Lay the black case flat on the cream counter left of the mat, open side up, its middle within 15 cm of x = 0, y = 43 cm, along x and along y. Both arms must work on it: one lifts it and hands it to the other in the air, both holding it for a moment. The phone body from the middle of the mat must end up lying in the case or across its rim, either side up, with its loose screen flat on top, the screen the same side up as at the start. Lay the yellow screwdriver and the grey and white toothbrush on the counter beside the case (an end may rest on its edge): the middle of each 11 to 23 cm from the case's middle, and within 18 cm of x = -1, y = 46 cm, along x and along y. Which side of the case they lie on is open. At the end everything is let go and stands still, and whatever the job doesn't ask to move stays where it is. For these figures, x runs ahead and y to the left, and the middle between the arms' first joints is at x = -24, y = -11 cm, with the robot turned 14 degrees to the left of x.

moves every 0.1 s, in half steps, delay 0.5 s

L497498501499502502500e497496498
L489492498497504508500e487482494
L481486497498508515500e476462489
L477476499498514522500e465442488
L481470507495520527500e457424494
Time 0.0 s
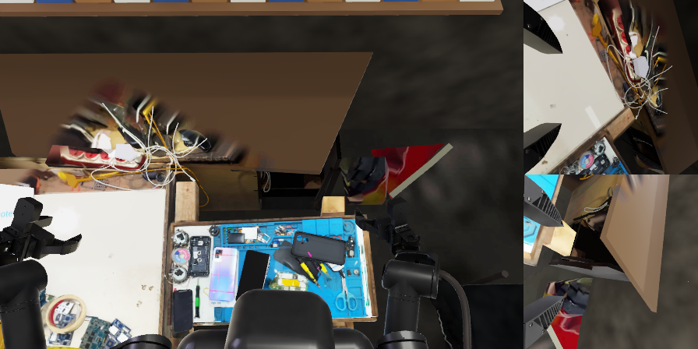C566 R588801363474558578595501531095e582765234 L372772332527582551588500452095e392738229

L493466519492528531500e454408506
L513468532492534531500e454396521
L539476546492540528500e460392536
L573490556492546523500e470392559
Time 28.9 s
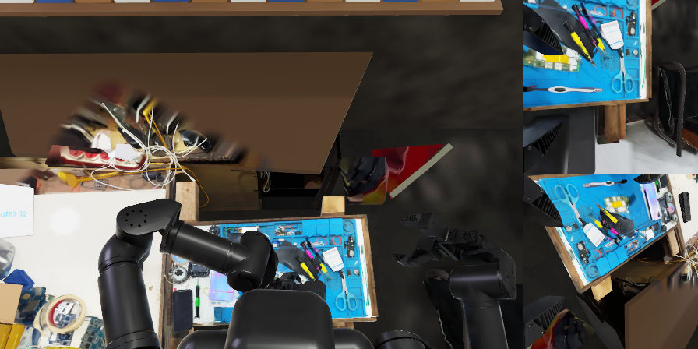C566 R596785328442577527542500591095e622740226 L531800286542591500500500400089e434715308

L498542496499500502494
L496532495
L498516499500500500466e496518491
L498506496500500500466e494514491
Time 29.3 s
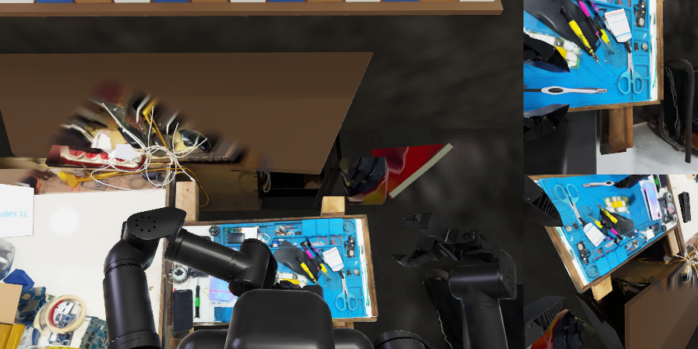C566 R596785328442577527542500591095e622740226 L532813286542591500500501400045e435721306

L498502499500500500476
L494502501499500502492
L494502501499500502492
L494502501501500503492
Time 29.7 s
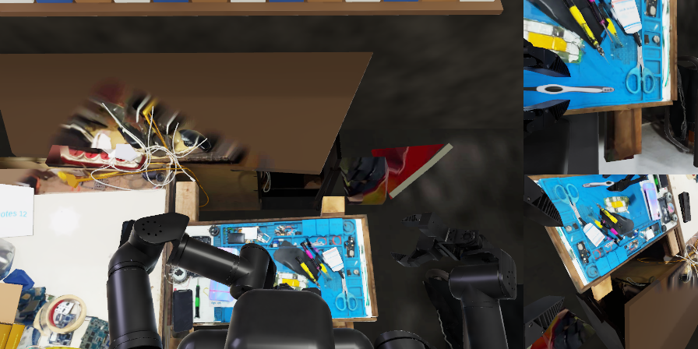C566 R596785328442577527542500591095e622740226 L531821285542591500499500400030e437725305

L494494501
L494486501
L496456502
L500430504
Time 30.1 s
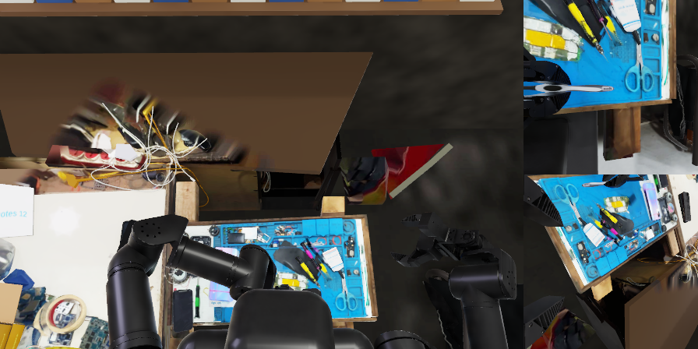C566 R596785328442577527542500591095e622740226 L532821285542591499499500400010e436727304

L503410507
L501404506e487462513
L503424507e490472508
L504446505
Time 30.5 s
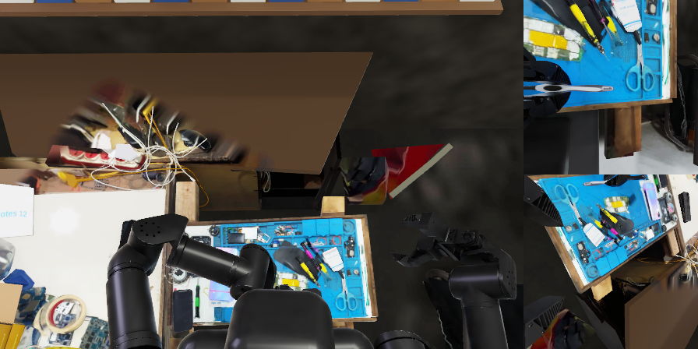C566 R596785328442577527542500591095e622740226 L531819284541591499500499400010e436725305

L499474502
L498492503
hold
hold
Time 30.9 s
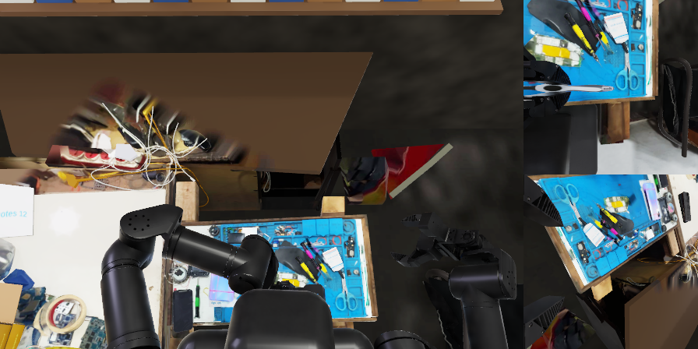C566 R596785328442577527542500591095e622740226 L531802284541591499500499400010e434719307

hold
hold
hold
hold
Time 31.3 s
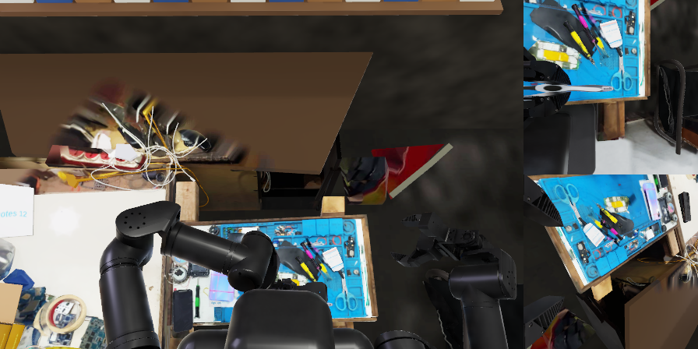C566 R596785328442577527542500591095e622740226 L531797285541591500500500400010e433716308

hold
L495502508e492498497
L480510532499492502492e477494495
L457518565500482504492e458486492
L431526598500474507492e440480486
L403530623502466508492e424474478
L374530643502460508492e410468467
L343526651502454508492e401462454
L314516655502450508492e397460442
L289506643503448507492e398460429
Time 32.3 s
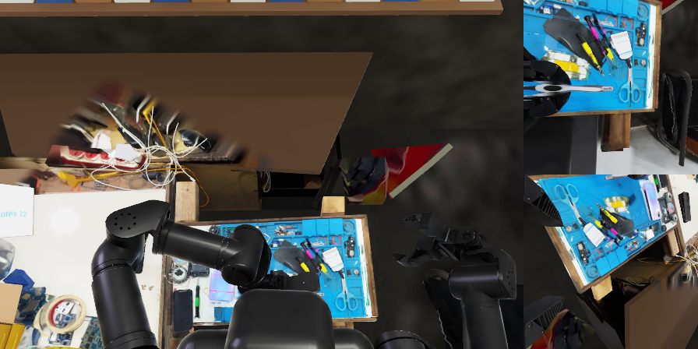C566 R596785328442577527542500591095e622740226 L525800293539592502507499400010e427715306

L268496630505446503492e401462414
L252488604503446502492e408466402
L242482576504446500492e419470392
L244476546507448497492e431474385
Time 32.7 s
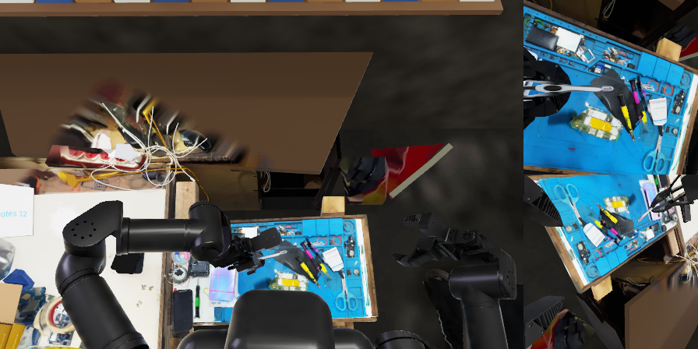C566 R596785328442577527542500591095e622740226 L497806321532594513535501406010e409708298

L251474513507450497492e443482381
L268476486505452496492e457490385
L293478464504456493492e470496391
L321484450504462493492e480500400
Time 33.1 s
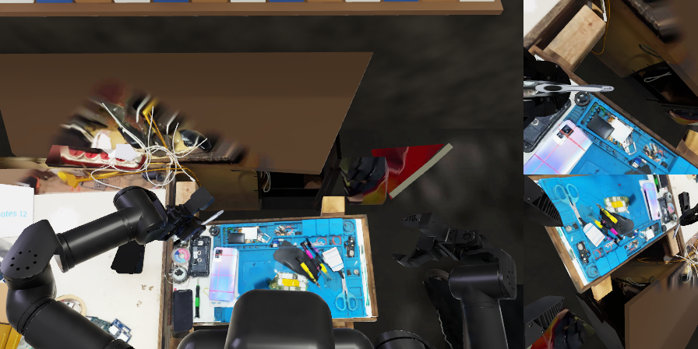C566 R596785328442577527542500591095e622740226 L449805345523594525567504426010e390701280

L352488442506468494492e489502413
L385494442503476495492e496504429
L420498454500482496492e499508450
L455496478502488497492e501506472
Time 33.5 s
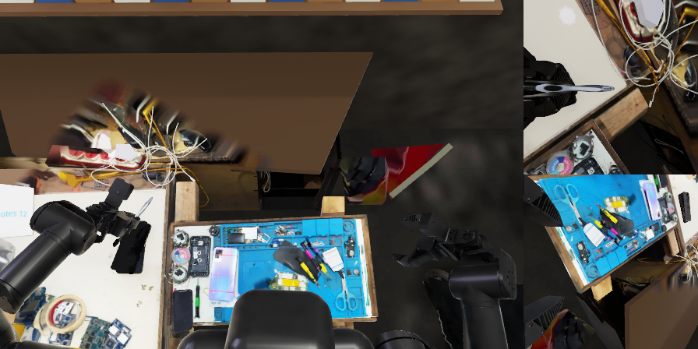C566 R597785328442577527542500591095e622740226 L400800346515593534588503453010e379698257

L484496495e500502488
L496498500
hold
hold
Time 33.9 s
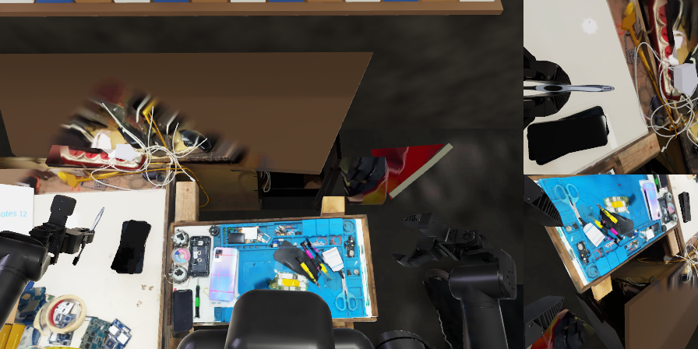C566 R597785328442577527542500591095e622740226 L372798334511591539596500472010e376698240

hold
L499510502
L499520502
L501544498
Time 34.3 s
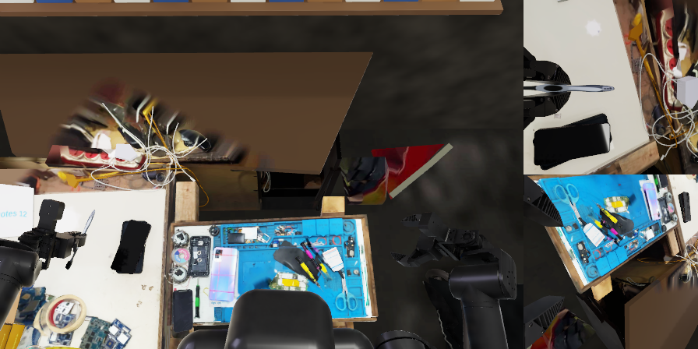C566 R597785328442577527542500591095e622740226 L368798332511591540597499475010e376699238

L499562497
L497574493
L495574492
L496566491
L496558491
L497538493
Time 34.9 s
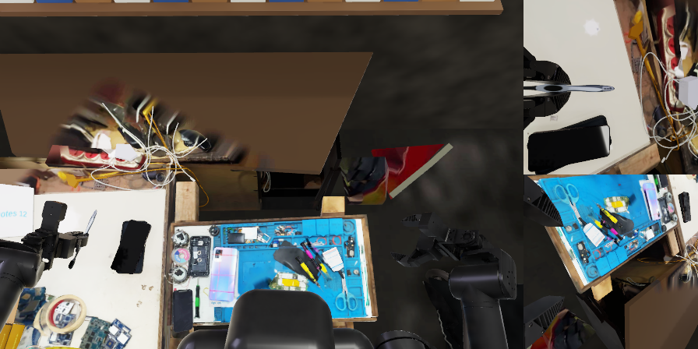C566 R597785328442577527542500591095e622740226 L369803333511590541597499475010e376699240

L497524493
L497510498499500502523
L498504499499500502523
L500500500500500500519
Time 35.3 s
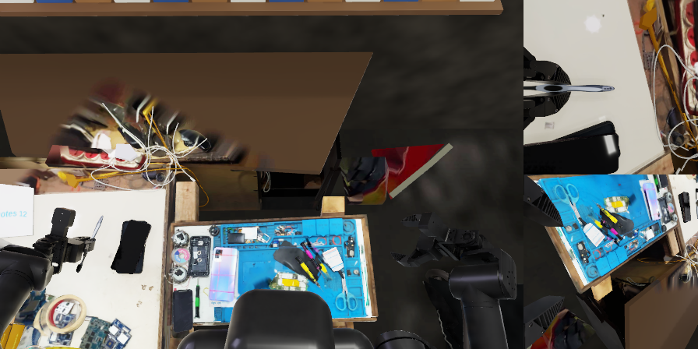C566 R597785328442577527542500591095e622740226 L369816333511590541597499475010e377700248

L500500500500500500508
L500490500
L500480500
L502450504502500501528
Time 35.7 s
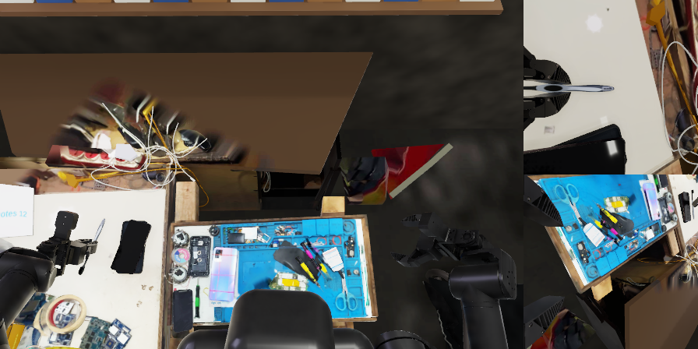C566 R597785328442577527542500591095e622740226 L368820332511591540597499475018e377701251

L504428505502500501528
L504430512504500498533
L504444512504500498519
L501472506500500500511
